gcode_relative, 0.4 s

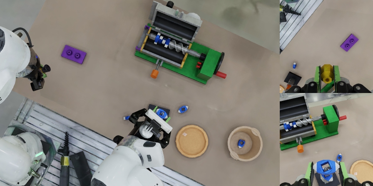R 348 -23 283, 72 -18 -67, -24 -97 0, 43. L 303 356 344, 0 0 -100, 72 70 0, 23. Camera 275 16 1325, 10 5 -99, 44 -90 0

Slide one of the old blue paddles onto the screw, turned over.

T1 G91 G1 X0.0 Y2.0 Z-10.1 A1.2 B4.4 C-0.5 S2.7
T2 G91 G1 X0.0 Y0.0 Z0.0 A0.0 B0.0 C0.0 S0.0
